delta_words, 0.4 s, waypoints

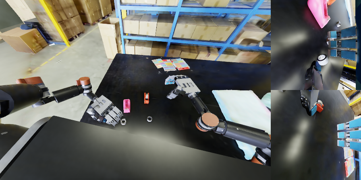R 255 530 399, -16 98 9, -40 1 -92, 99, tips -100 -46 146, -136 -163 144, -109 -182 141, -80 -198 138. L -191 625 216, 24 96 -12, 96 -25 -14, 43, tips -101 62 137, -101 118 137, -75 136 136, -45 145 129. Base. Head 12 52. Camera 650, -1 78 62, 100 1 0

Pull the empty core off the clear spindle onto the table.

R right 0 tipaway 0 open 2t500499500i500500500m500500500r500500500 L right 2 down 6 near 1 tipaway 0 close 14t501503498i505491496m506489494r506489493 B500500500 E499499
